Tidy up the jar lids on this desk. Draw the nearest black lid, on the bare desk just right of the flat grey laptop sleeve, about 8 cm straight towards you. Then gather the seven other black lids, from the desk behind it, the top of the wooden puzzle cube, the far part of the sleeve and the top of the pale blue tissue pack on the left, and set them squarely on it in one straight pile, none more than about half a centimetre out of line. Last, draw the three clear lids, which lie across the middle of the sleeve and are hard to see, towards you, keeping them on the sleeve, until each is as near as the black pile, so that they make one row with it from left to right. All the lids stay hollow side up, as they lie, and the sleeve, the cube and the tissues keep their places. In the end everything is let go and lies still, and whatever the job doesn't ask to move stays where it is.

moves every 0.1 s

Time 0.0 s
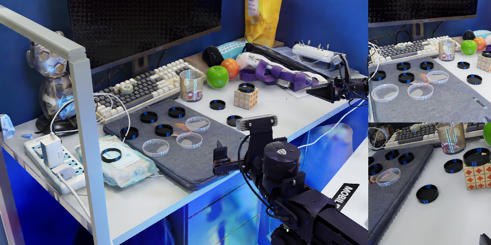C531 R588646544408520534539531587088 L528630458469498595595502531088

R491504502499498493491
R482509504497497485491
R477505507499497483485
R475502509500497484489
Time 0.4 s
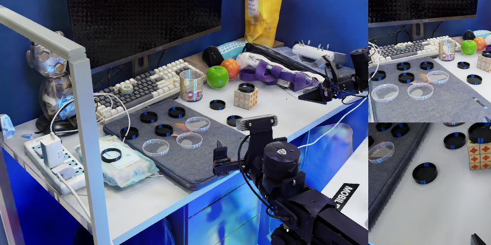C531 R582652544413541528541528587073 L528630458469498595595502531088

R475504509500496483484
R475506508499496482489
R476508507498496481484
R478511507498496480489
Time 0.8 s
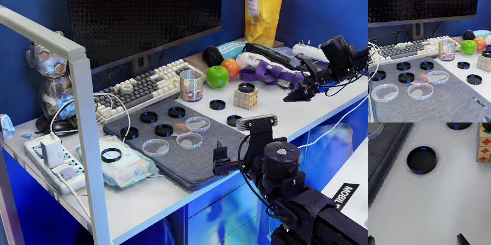C531 R572655547425562521542520589054 L528630458469498595595502531088

R479512506498496479484
R479512506497496479489
R479512506497496479484
R480512505497496479489
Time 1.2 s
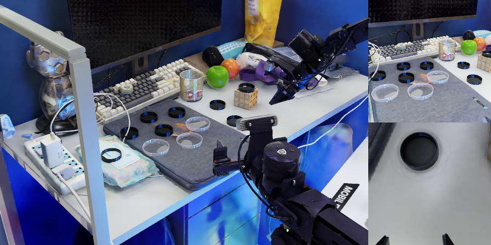C531 R563659549443581514541513590034 L528630458469498595595502531088

R481512504497495478484
R482513504496495478489
R485512504497496480484
R488510503497497482489
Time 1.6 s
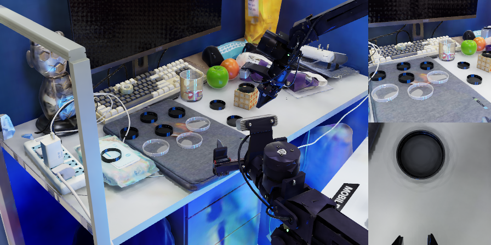C531 R554664551465593508538507592015 L528630458469498595595502531088

R491507502498497485494
R498504501499498491500
R500503500499498492489
R497502501499498492489
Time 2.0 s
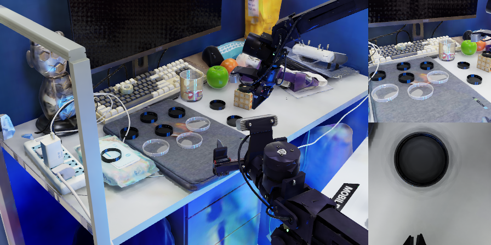C531 R551666552476597505536504593001 L528630458469498595595502531088

R496502501499498492500
R498502501499499492500
R498502501499499493500
R498502500499499493500
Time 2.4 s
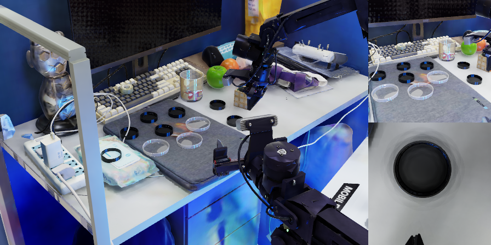C531 R548667553483599503536503593000 L528630458469498595595502531088

R499501500500499494500
R501500500500499496500
R503499500
R503498500
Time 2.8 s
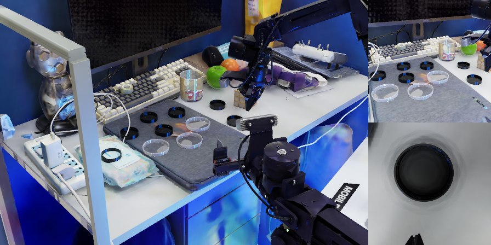C531 R547668553487599503535502594000 L528630458469498595595502531088

R503498500
R503498500
R502499500
hold
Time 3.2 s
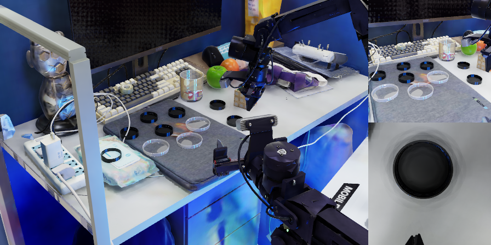C531 R548668553488599503535502594000 L528630458469498595595502531088

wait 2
R491507505
R482514509
R481525510
R483529509
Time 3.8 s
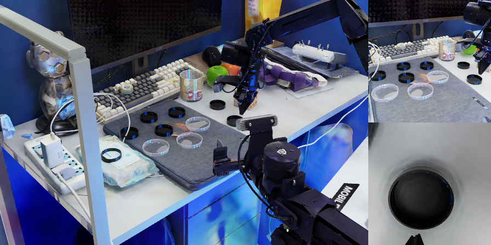C531 R542674555488599503534501594000 L528630458469498595595502531088

R491524505
R498518500
R507509494
R513505489
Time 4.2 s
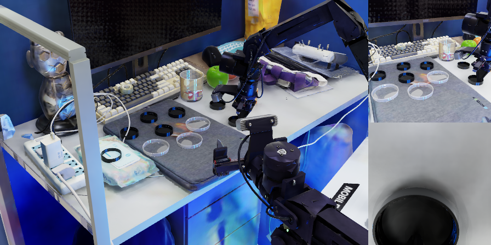C531 R543680555489599503534501594000 L528630458469498595595502531088

R519499482
R524499477
R517498484
R515499486
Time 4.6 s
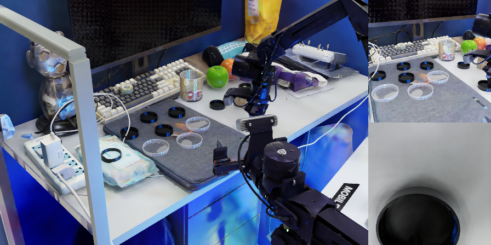C531 R552680548489599503534501594000 L528630458469498595595502531088

R519500483
R518499483
R511499489
R503499496
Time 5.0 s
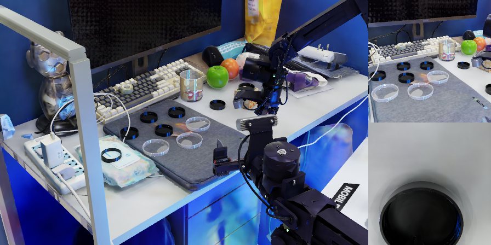C531 R558679543488599503534501594000 L528630458469498595595502531088

R499498500
R498488502500501500514
R499479503500501500506
R501472517502504503513
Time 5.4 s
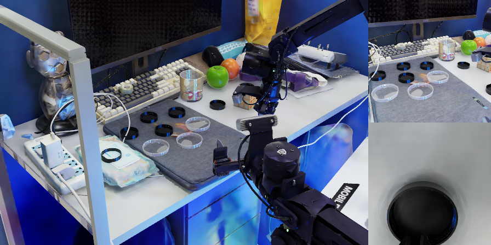C531 R556674544487599503535501594009 L528630458469498595595502531088

R503469531503507505509
R503473538504508506526
R502478536503507505520
R501483531503506505511
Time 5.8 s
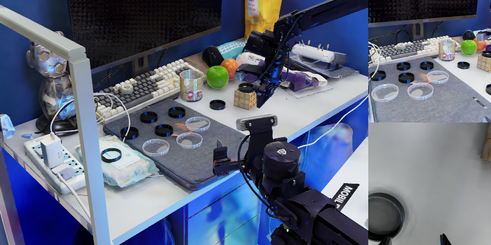C531 R557664558481598509544500590034 L528630458469498595595502531088

R501483531503506505521
R500482532503506506519
R499483530503506506511
R499489518501504504500
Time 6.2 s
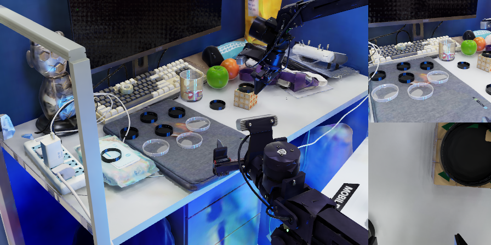C531 R557659569476596515552499586053 L528630458469498595595502531088

R498491514501503504519
R498492514501503504519
R499492515501503504511
R498492513501502503500
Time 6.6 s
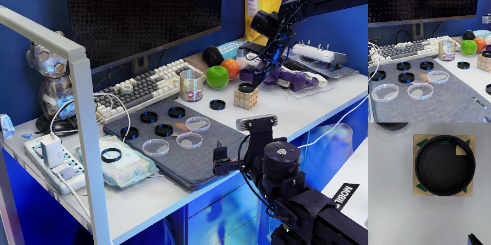C531 R557656575473595518555500584072 L528630458469498595595502531088

R498494510501501503500
R498496508500501502500
R498498507500501502500
R498497507500502502500
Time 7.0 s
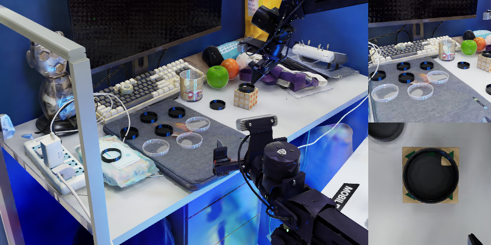C531 R557654578472594519556500583072 L528630458469498595595502531088

R498498507
R498498507500501502500
R499500503
hold
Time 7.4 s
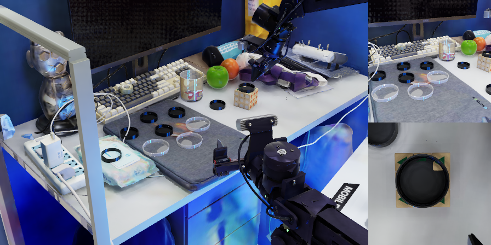C531 R557653580471594520557500582072 L528630458469498595595502531088

R498500500
R498501500
R498501500
hold
hold
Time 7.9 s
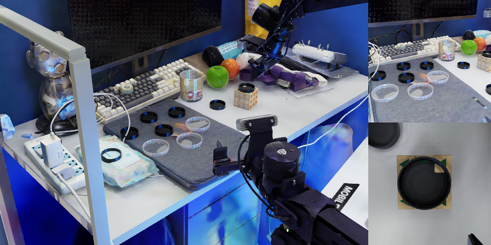C531 R557653580470593520557501582072 L528630458469498595595502531088

hold
hold
R492506507
R485512514
R482516517
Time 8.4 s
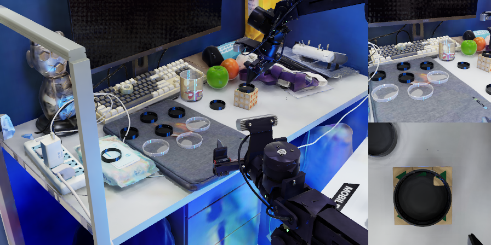C531 R554656583471594519557501582072 L528630458469498595595502531088

R483516516
R488516511
R493517506
R496512502
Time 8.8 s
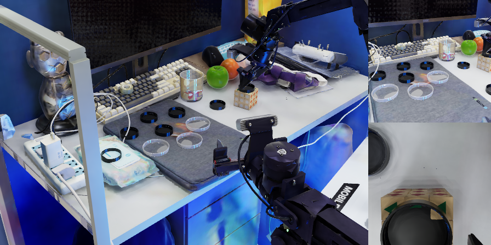C531 R550663586471594519557501582072 L528630458469498595595502531088

R498509501
R499505500
R499504500
R500502500500500500485
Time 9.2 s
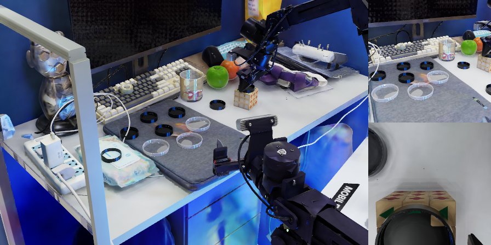C531 R550665586470593520557501582069 L528630458469498595595502531088

R500501500500500500485
R500500499500500500491
hold
hold
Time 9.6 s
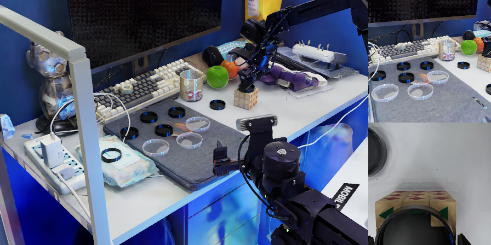C531 R550666586470593520557501582058 L528630458469498595595502531088

hold
hold
R500500500500500500491
R500500500500500500491
R500500500500500500495
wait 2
R500489498500500500489
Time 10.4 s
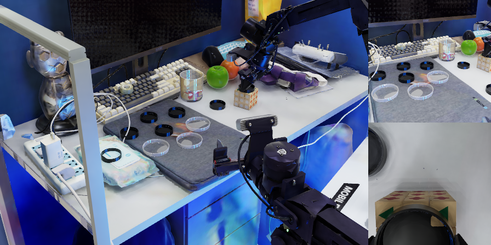C531 R550665586471594519557501582053 L528630458469498595595502531088

R501478495500499500490
R505481481501496500490
R508489468501493501490
R509498463500492500490
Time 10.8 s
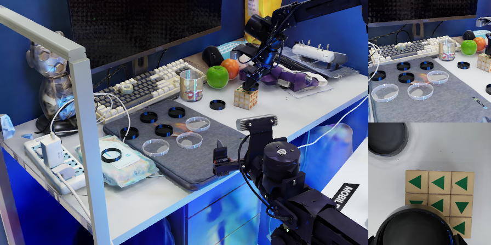C531 R552661578470594518553501585053 L528630458469498595595502531088

R508502466500493500490
R508504466501493501490
R508507465501492501490
R504503479501495501490
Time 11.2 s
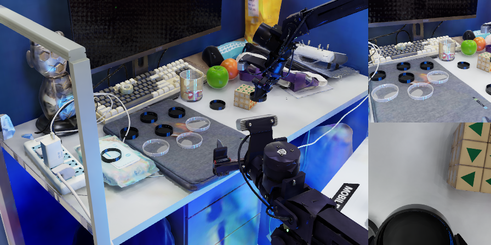C531 R556663564468594514544501590053 L528630458469498595595502531088

R504505479501495501490
R506509473501494501490
R507511468500492500490
R504506480501495501490
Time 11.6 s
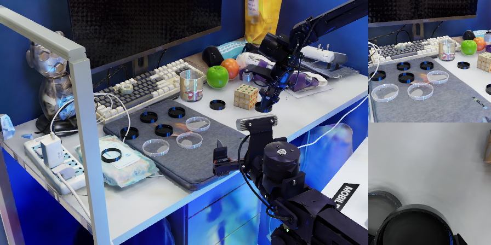C531 R559667554467594512537501593053 L528630458469498595595502531088

R503506484501496501490
R502506485501497501490
R503507485500497501490
R502505489501498501490
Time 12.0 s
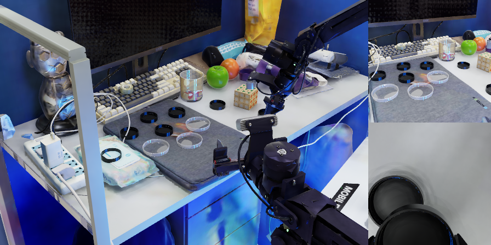C531 R561670548466594510532501595053 L528630458469498595595502531088

R501503491501498501490
R501502493
R502502495500499500490
R501502495
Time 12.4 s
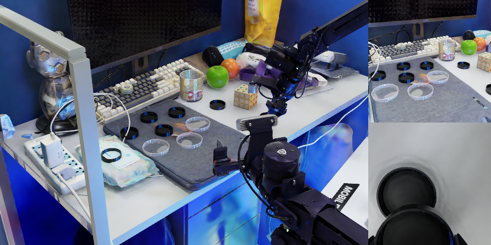C531 R561671545466593509530501595053 L528630458469498595595502531088

R501503494501499500490
R501503493501498500490
R501501497
hold
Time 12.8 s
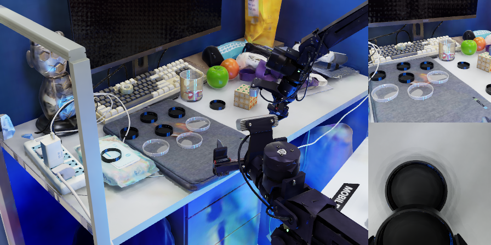C531 R562672543466594509528501596053 L528630458469498595595502531088

hold
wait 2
R492500502
R485501504
R482503504
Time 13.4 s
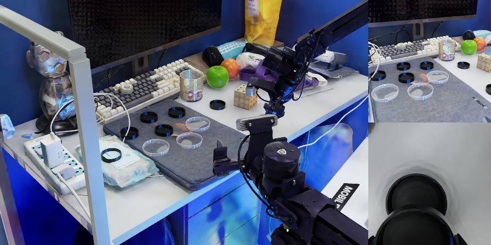C531 R559672544465593509528501596053 L528630458469498595595502531088

R484505504
R487507503
R490509502
R495508501
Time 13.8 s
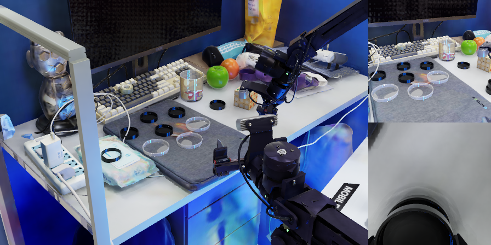C531 R555675545466593509528501596053 L528630458469498595595502531088

R497506501
R499505500
R500505500
R500504500
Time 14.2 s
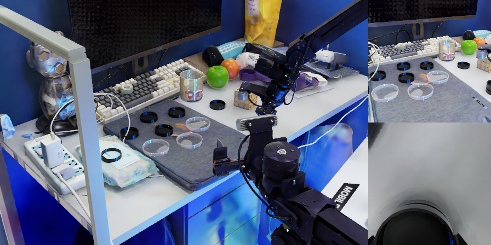C531 R554676545465593510528501596053 L528630458469498595595502531088

R500503500
R500503500500500500520
R501502500499500500520
R501502500499500500514
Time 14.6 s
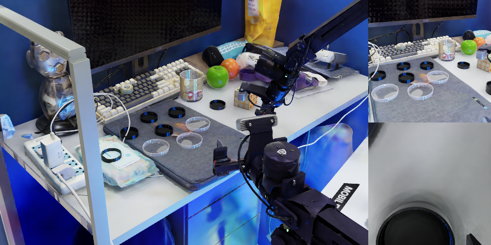C531 R554676545465593510528501596071 L528630458469498595595502531088

hold
hold
hold
hold
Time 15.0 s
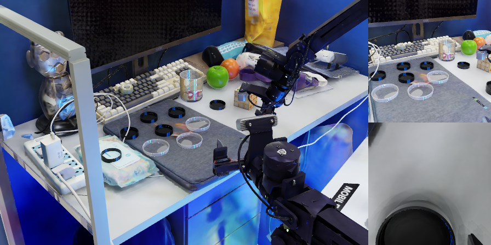C531 R554677545465593509528501596072 L528630458469498595595502531088

R500489500
R499478500
R494465511500497500500
R490458522500495499500
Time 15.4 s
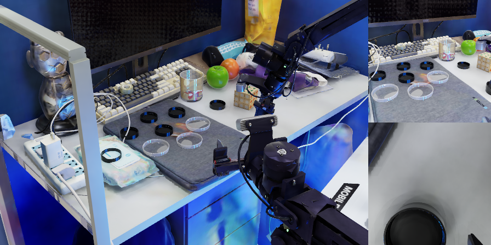C531 R552667548464593508527502596072 L528630458469498595595502531088

R488460532500493498500
R488466534500491497500
R489479533499490497500
R488488531499490497500
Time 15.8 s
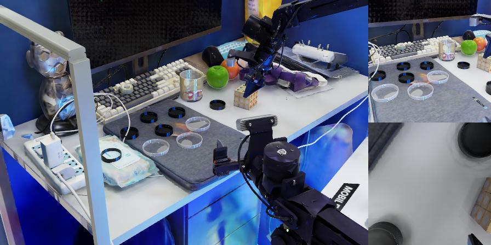C531 R545656562464593506518501598072 L528630458469498595595502531088

R489494528499490497500
R488503527499490498495
R488511526499491499495
R489514524499492499500
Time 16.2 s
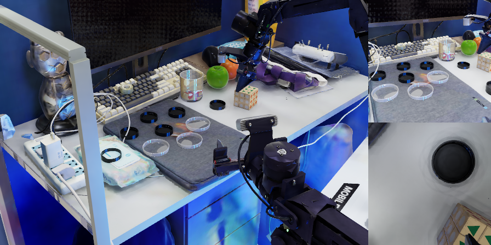C531 R540658574466594501508502600068 L528630458469498595595502531088

R493508514500494499500
R495507510500495500500
R495509509500495500500
R495510509499496500500
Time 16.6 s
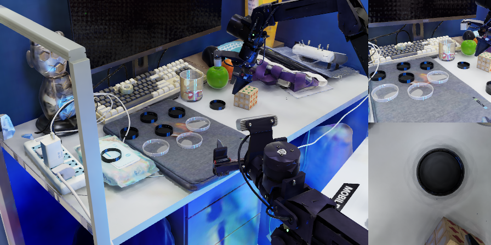C531 R538663578467594499502502600067 L528630458469498595595502531088

R495507509500497500500
R495504506
R496504504499497500500
R497503504
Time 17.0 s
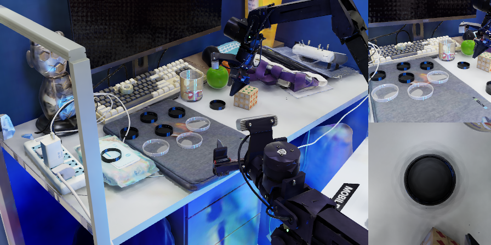C531 R536666581467594498500502600067 L528630458469498595595502531088

R498503504
R498503503499498500500
R498503502
hold
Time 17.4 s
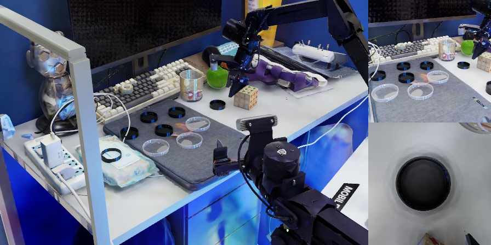C531 R535668583468595497498502600067 L528630458469498595595502531088

hold
R499497499
R499498499
hold
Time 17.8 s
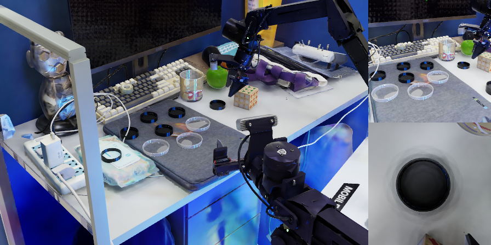C531 R535667583467594497498502600067 L528630458469498595595502531088

hold
hold
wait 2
R491506501
R482512502500500498500
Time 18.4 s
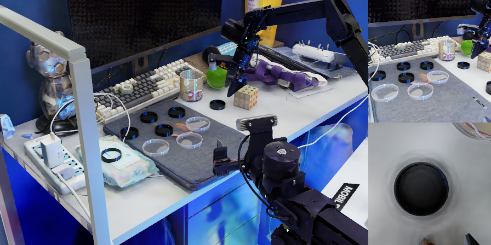C531 R533668584467594497498503600067 L528630458469498595595502531088

R479518502
R481520500500500496500
R489520502501501497500
R496520501
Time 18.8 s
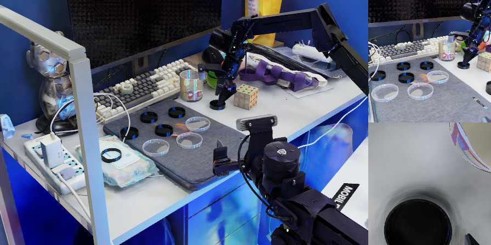C531 R527676583470595496497503600067 L528630458469498595595502531088

R498514502
R498510502
R499506501
R500505501
